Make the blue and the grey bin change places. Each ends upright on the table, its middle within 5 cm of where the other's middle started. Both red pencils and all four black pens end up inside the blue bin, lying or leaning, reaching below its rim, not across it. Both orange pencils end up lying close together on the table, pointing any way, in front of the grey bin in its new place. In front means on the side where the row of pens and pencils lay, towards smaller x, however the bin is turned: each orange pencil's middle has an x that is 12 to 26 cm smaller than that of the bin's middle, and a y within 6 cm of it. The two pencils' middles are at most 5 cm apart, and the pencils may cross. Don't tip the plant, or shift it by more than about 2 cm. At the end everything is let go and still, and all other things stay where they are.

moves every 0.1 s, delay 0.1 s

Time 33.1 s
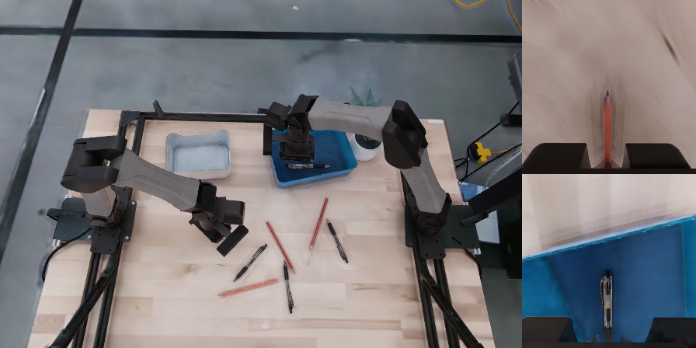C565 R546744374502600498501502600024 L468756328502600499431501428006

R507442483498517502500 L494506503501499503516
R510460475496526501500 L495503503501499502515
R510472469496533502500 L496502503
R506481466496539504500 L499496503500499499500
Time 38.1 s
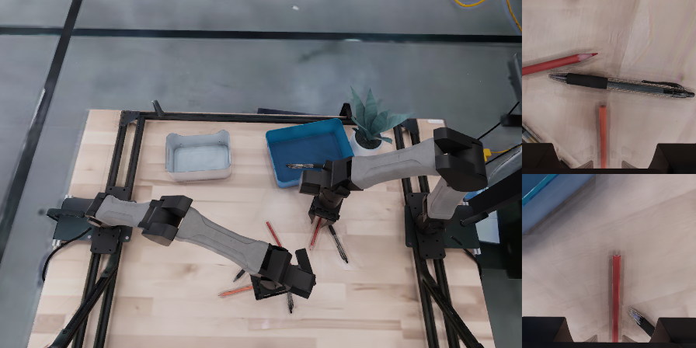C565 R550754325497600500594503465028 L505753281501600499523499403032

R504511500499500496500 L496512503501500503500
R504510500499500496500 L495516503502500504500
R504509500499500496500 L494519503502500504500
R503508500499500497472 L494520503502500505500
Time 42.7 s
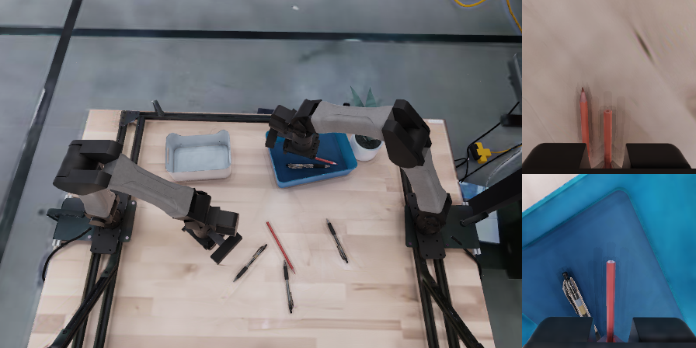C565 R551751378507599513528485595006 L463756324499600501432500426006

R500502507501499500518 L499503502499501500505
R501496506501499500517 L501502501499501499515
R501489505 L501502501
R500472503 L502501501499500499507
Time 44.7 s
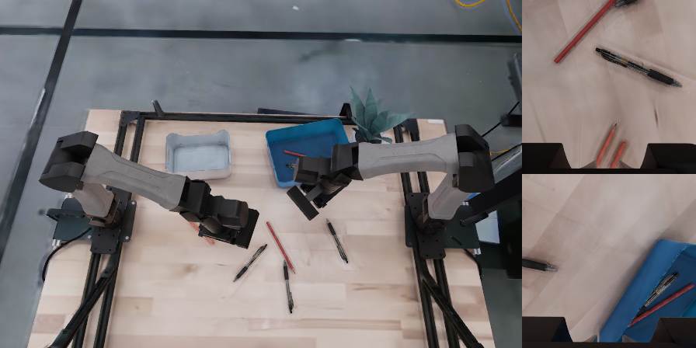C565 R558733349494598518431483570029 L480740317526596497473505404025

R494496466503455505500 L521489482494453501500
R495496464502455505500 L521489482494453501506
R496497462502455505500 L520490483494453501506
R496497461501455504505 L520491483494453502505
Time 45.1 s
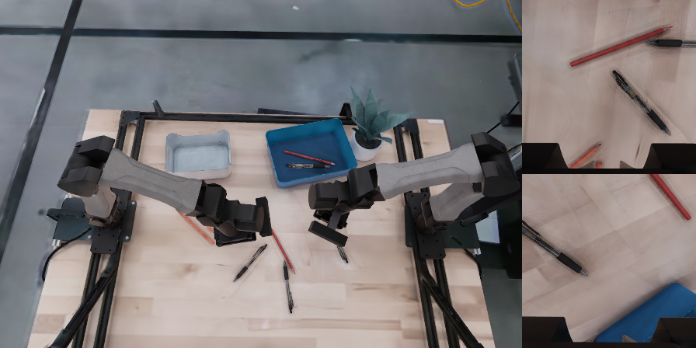C565 R559734339486598516408481533029 L488739311526597500516496401029

R496498460500455504505 L520491483494453502500
R497501457499458503500 L522494481494456502500
R498504454499460503500 L523497480495458502500
R499508454498467503500 L524503479496466502500
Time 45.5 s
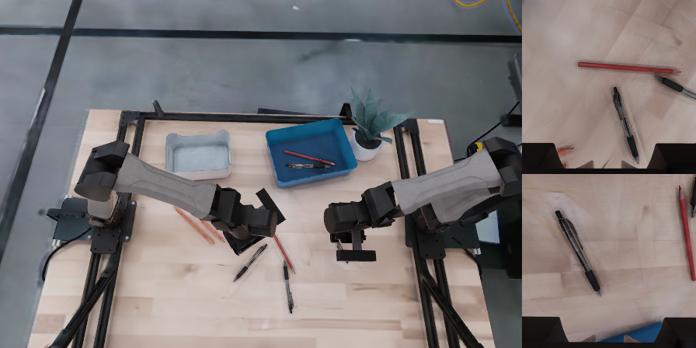C565 R560736328481597512402482491032 L495738305523597503555489417031

R500510455498474503500 L525508480498472502500
R499509463497484504500 L520509484500481501500
R498507470496491504500 L516508487501487501500
R497504482496496503500 L509502493502492500500
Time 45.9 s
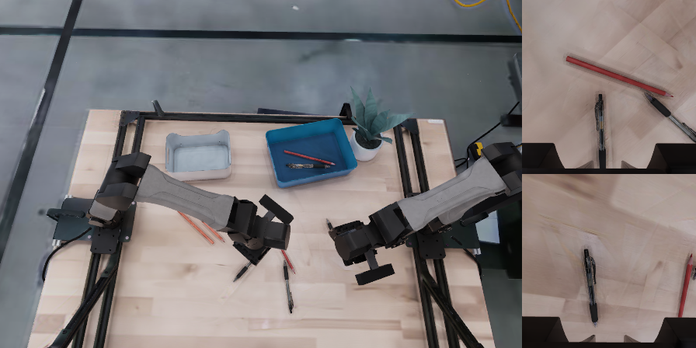C565 R561740317479597508407483467032 L502742299521598504572487432031

R498503489496499502500 L506496497503495499500
R499502493497500501500 L503494500503496499500
R501503494 L502493501503497499500
R502503495 L502493500503498499500
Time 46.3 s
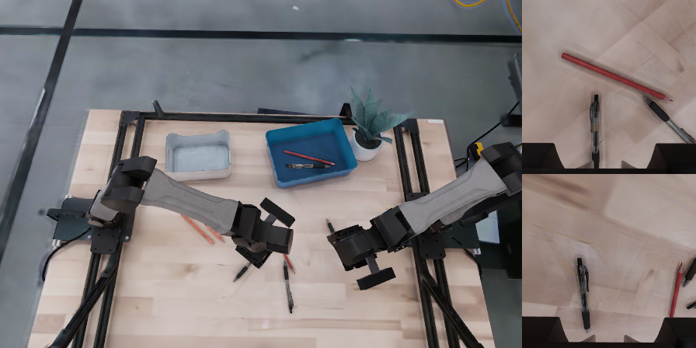C565 R559741314475597506409479464032 L504744297520598504575488435031

R502502495 L502493500503498499500
R502502496 L501494500503498499500
R502501497 L500497501
R501501498 L498499502
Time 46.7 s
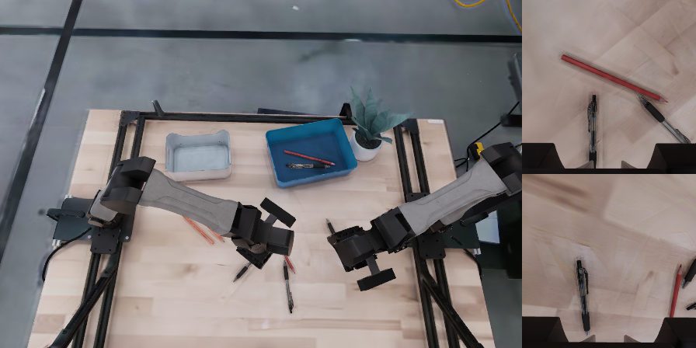C565 R559741313475597505409479464032 L504743297521598506576488436031

hold
hold
hold
hold
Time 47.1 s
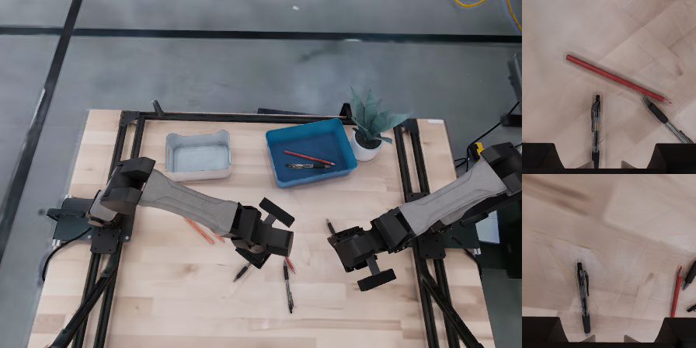C565 R560742313476597504409479464032 L504743297520598508577489437031

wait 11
R504513502502500494500 L499512499500502503500
R507526504505501489500 L496524499501504507500
R510533505506501486500 L494532500502504509500
R511530505506501487500 L492539500502504511500
R505515503503501493500 L491530501501503509500
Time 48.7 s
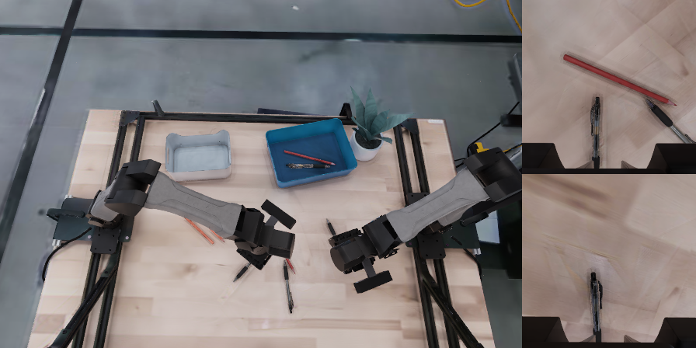C565 R563750314488599509407492464032 L504747297517598509577493436031

R501505501 L494519500500502506500
L496509499500502503500
R498498499 L496508499500502503500
R498498499 L496508499500502503500
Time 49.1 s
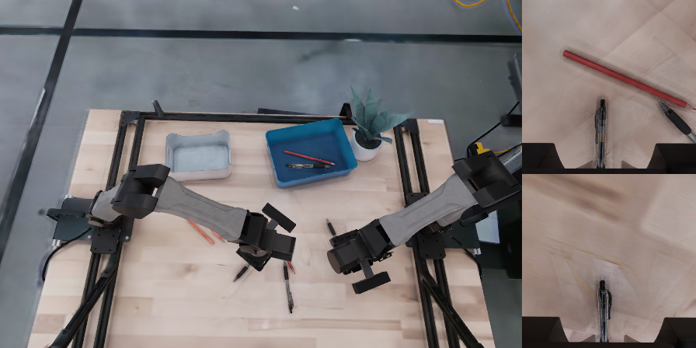C565 R564753315492599511407496464032 L503751298513599510576497435031

R498498499 L497507499500502502500
R500503500501501499500 L496511499500502503500
R502507501502500497500 L495513500500501504500
R504511502502500495500 L495515500500501504500
R505512502502500494500 L495514500500500504500
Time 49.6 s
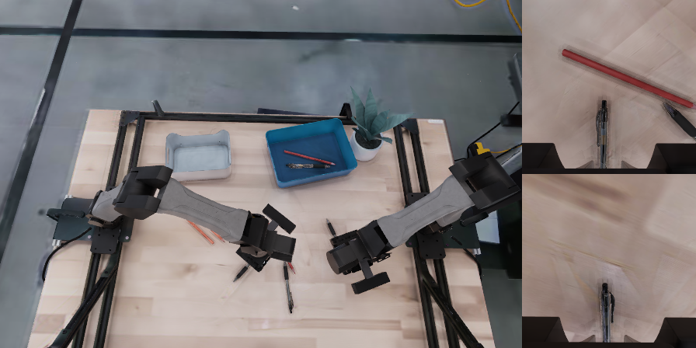C565 R565754315494599512407499464032 L502753298511599510576499435031

R504510502502500496500 L495513500500500504500
R502507502502500497500 L495513500500500504500
R503507502502500497467 L495513500500500504500
R503508502502500496467 L495512499500500504500
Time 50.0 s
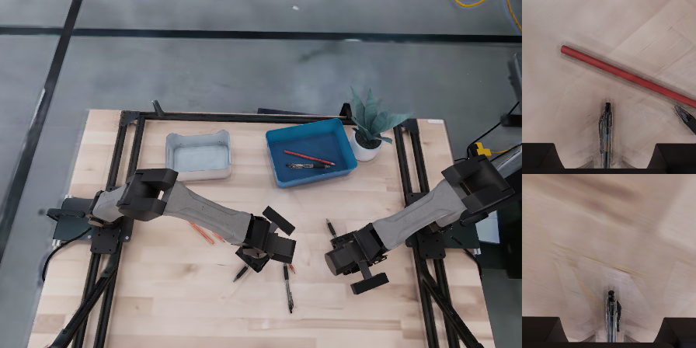C565 R565757315497599514406502465026 L501757298507599511575502434031

R508508504502499495480 L495511499500500503469
R510505504502499494492 L495512499500500503469
R510505504502499494492 L494512501501500504482
R510505504502499494492 L493512501501500504492
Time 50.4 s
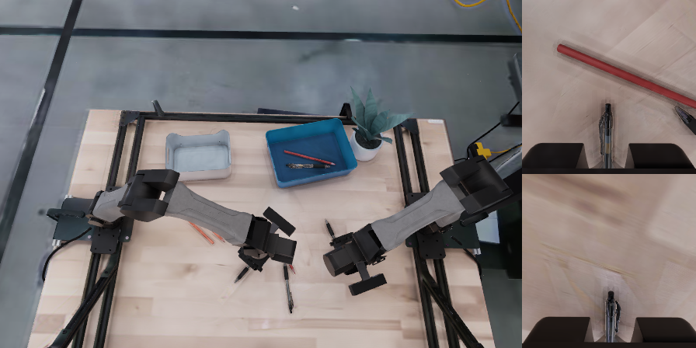C565 R564757315496599514406501465008 L501757298507599510575501434008

R510505504502499494492 L493512501501500504492
R510505504502499495492 L493512501501500504492
R510505504502499495492 L493512501501500504492
R510505504502499495492 L493512501501500504492
R510505504502499495492 L494512501501500504492
R510505504502499495492 L493512501501500504492
R510497503502499495492 L493512501501500503492
R510488503502499495492 L493512501501500503492
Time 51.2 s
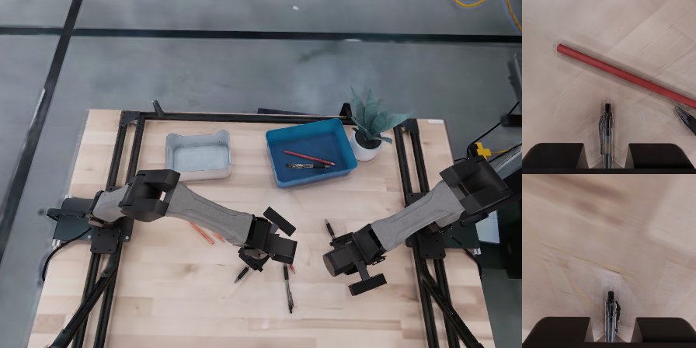C565 R564757315497599514406502465008 L501757298507599510575502434008

R509469504502501495492 L493512501501500503492
R506451505501502496492 L493512501501500503492
R497439516499507499492 L493512501501500503492
R493437529497512500492 L493512501501500503492
